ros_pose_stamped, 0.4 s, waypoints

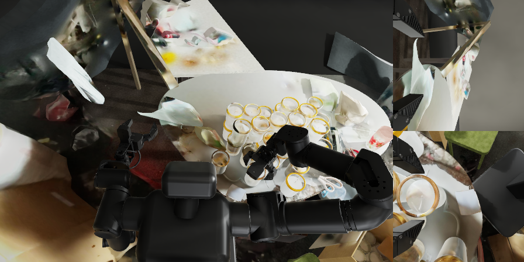R 261 -296 101, 0 -1 -100, 64 77 0, 93. L 479 235 159, 96 -14 -26, -14 -99 1, 108. Camera -168 -27 1103, 53 1 -85, 3 -100 1
right_pose: {position: {x: 0.2612, y: -0.2959, z: 0.1010}, orientation: {x: 0.342, y: 0.940, z: -0.003, w: 0.001}}
right_gripper: {position: 0.0934}
left_pose: {position: {x: 0.4792, y: 0.2353, z: 0.1594}, orientation: {x: 0.793, y: -0.053, z: 0.606, w: 0.046}}
left_gripper: {position: 0.1078}

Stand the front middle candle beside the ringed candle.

right_pose: {position: {x: 0.2602, y: -0.2956, z: 0.0996}, orientation: {x: 0.342, y: 0.940, z: -0.003, w: 0.000}}
right_gripper: {position: 0.0677}
